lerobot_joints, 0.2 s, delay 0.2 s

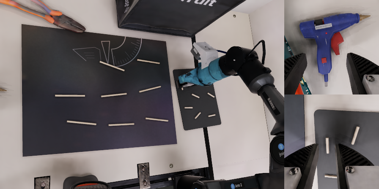R joints -6 104 -67 1 59 -13, 324 -314 28, -2 1 -100, 15 -99 -1, 25. L joints 15 78 -38 -19 42 52, 257 315 49, 28 -14 -95, -38 -92 2, 64. Camera 153 195 720, 17 -44 -88, -9 -90 43
{"right_j1.pos": -6.0, "right_j2.pos": 104.2, "right_j3.pos": -67.2, "right_j4.pos": 0.6, "right_j5.pos": 58.7, "right_j6.pos": -13.0, "right_grip.pos": 27, "left_j1.pos": 15.5, "left_j2.pos": 78.2, "left_j3.pos": -38.3, "left_j4.pos": -18.9, "left_j5.pos": 42.3, "left_j6.pos": 51.8, "left_grip.pos": 69}

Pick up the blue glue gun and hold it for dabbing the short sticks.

{"right_j1.pos": -6.1, "right_j2.pos": 105.6, "right_j3.pos": -65.1, "right_j4.pos": 0.5, "right_j5.pos": 55.5, "right_j6.pos": -12.9, "right_grip.pos": 26, "left_j1.pos": 12.8, "left_j2.pos": 84.8, "left_j3.pos": -35.5, "left_j4.pos": -22.3, "left_j5.pos": 32.3, "left_j6.pos": 53.5, "left_grip.pos": 69}
